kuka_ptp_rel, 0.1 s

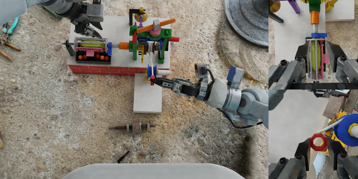R joints -28 29 -55 92 105 -3 -55, 355 -47 367, 22 97 8, 45 -3 -89, 27. L joints -39 -53 100 -80 -53 13 47, 527 118 323, 0 -40 -92, -100 5 -2, 27. Camera 104 12 1201, 26 0 -97, -1 -100 0

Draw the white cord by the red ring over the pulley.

R: PTP_REL {A1 -0.19, A2 0.21, A3 -0.07, A4 -0.24, A5 -0.37, A6 0.61, A7 -0.19}
R: GRIP(0.0)
L: GRIP(28.0)
